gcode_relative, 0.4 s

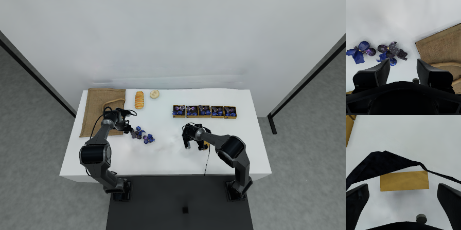R 282 -153 119, 17 -45 -87, -98 -18 -10, 99. L 326 323 158, 13 3 -99, 33 94 7, 50. Camera -116 29 1141, 48 0 -88, 0 -100 0

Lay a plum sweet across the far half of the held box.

T1 G91 G1 X5.5 Y-10.4 Z-32.1 A-2.3 B4.9 C2.5 S99.4
T2 G91 G1 X0.0 Y0.0 Z0.0 A0.0 B0.0 C0.0 S51.1
